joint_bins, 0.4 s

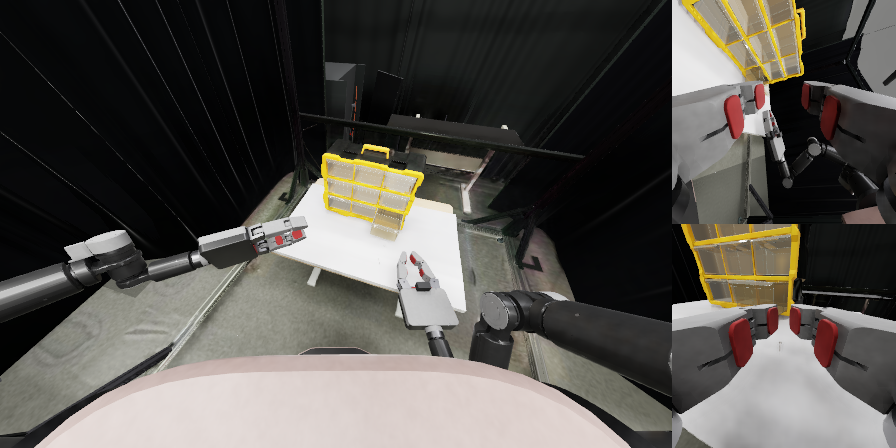R joints -56 90 90 72 0 -122 -2, 471 -286 60, 100 -1 -9, -1 -100 0, 23. L joints -106 -36 140 -106 -159 23 41, 459 98 238, 44 -90 -8, -24 -21 95, 61. Torso joints 36. Base. Camera 78 -1 691, 66 -1 -75, -1 -100 0

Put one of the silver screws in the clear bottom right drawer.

131 128 128 134 128 125 128 55 125 130 130 126 126 127 126 145 120 128 128 128
